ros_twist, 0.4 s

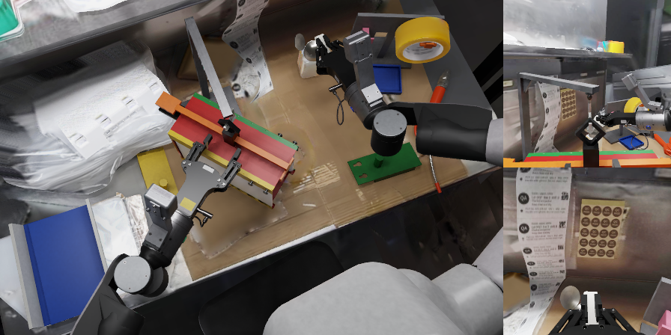R 529 -320 148, 96 -8 -26, -8 -100 1, 8. L 401 -12 229, 52 -85 -6, -85 -52 5, 53. Camera 135 75 1077, 24 -13 -96, -49 -87 0

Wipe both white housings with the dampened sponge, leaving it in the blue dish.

right_twist: {linear: {x: 0.046, y: -0.003, z: -0.012}, angular: {x: 0.00, y: 0.00, z: -0.21}}
right_gripper: {position: 0.000}
left_twist: {linear: {x: 0.036, y: -0.055, z: 0.002}, angular: {x: 0.01, y: 0.00, z: -0.02}}
left_gripper: {position: 0.054}
